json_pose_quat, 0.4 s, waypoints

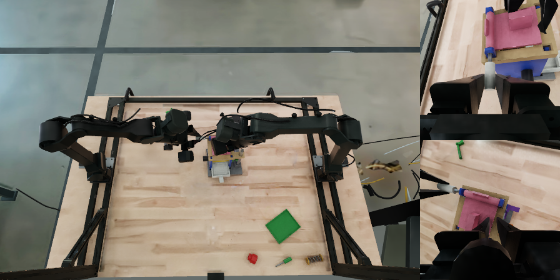R 82 -58 151, 23 27 -93, 34 -92 -18, 12. L 109 62 149, 24 -68 -69, -96 -7 -27, 14. Camera -302 28 1027, 42 -1 -91, 0 -100 1
{"right": {"position": [0.082, -0.058, 0.151], "rotation": [0.116, -0.970, -0.160, -0.140], "gripper": 0.012}, "left": {"position": [0.109, 0.062, 0.149], "rotation": [0.163, 0.638, -0.663, 0.357], "gripper": 0.014}}

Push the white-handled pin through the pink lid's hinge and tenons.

{"right": {"position": [0.082, -0.059, 0.148], "rotation": [0.109, -0.972, -0.161, -0.135]}, "left": {"position": [0.110, 0.053, 0.149], "rotation": [0.166, 0.639, -0.661, 0.356], "gripper": 0.000}}
